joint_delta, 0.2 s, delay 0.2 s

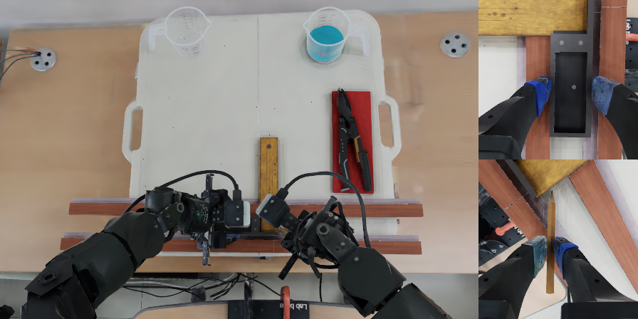R joints 14 18 -46 80 18 15 -64, 220 -55 42, 10 16 -98, 82 -57 -1, 6. L joints -36 -28 76 51 -9 -41 -2, 245 63 27, -1 -55 -83, -100 0 1, 38. Camera 134 -7 887, 27 7 -96, 1 -100 -7

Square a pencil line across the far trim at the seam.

R499513508524510502491494 L501481489548478494547462
